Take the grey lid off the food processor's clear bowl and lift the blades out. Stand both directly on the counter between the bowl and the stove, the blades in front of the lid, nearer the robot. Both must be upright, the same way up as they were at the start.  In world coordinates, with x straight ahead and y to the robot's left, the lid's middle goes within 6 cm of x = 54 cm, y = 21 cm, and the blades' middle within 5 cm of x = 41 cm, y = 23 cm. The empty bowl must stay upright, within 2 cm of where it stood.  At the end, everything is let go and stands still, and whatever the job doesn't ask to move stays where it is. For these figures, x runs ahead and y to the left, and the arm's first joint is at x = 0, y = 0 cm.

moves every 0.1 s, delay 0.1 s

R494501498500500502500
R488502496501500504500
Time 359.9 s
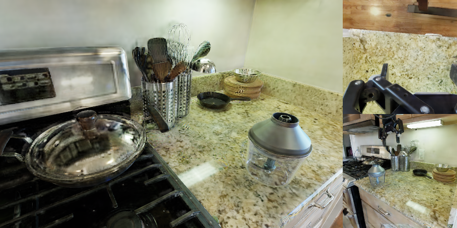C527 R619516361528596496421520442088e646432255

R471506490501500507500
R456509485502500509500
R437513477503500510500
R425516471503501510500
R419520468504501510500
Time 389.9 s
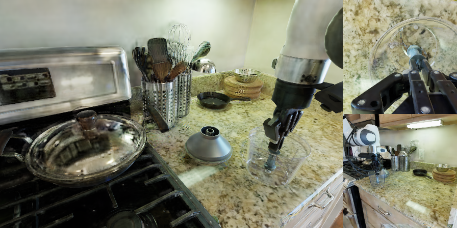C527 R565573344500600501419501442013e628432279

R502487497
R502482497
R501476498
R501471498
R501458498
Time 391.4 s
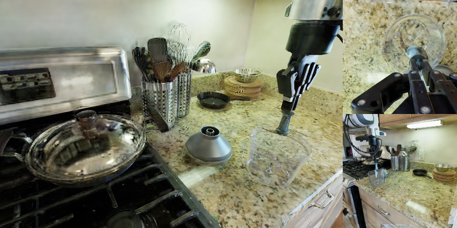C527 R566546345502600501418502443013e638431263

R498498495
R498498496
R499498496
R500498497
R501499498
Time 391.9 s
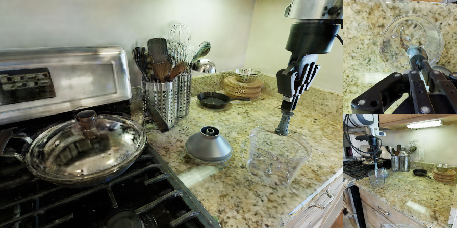C527 R565546344500600500418500442013e639431263

R502499499
R502501499
R502501499
hold
hold
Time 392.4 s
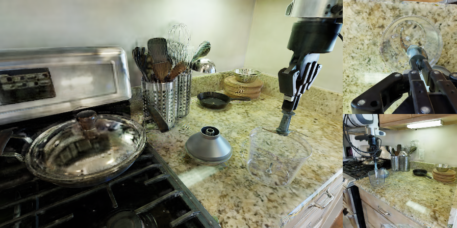C527 R566545343500600500419500442013e639431262

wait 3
R496500499
R493499497
R484497492
R476495487
R464493481
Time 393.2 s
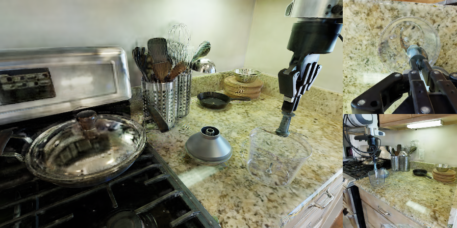C527 R564545342500600499419500441013e639431262

R455491477
R447494473
R442499471
R445517474499502499490
R449533478498503498490
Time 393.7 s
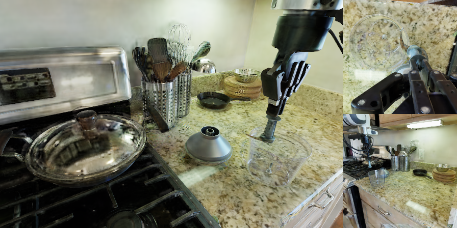C527 R550543331499600501420500440013e637431262

R460551487498503499490
R469562495
R479566502
R486565504
R490557504
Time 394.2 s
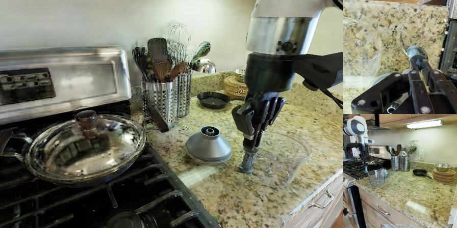C527 R540559325499600499419499442013e627432272

R491548503
R492536503
R493527503
R494520504
R495516504
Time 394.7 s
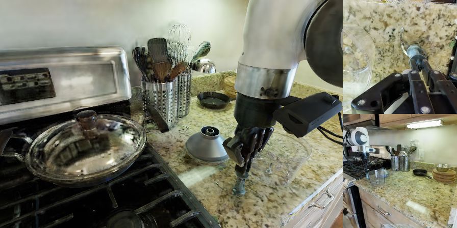C527 R539574324500600498419499442013e619435281

R495511504
R496508504
R496506504
R496505505
R496505505
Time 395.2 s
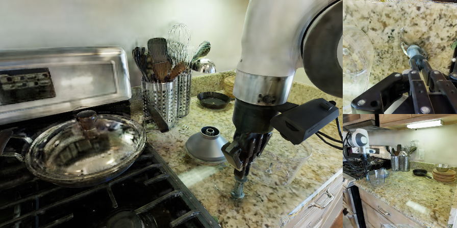C527 R538576324500600498419499442013e618436283

R496505505
R497505504
R497504503
R498502502
R499502501
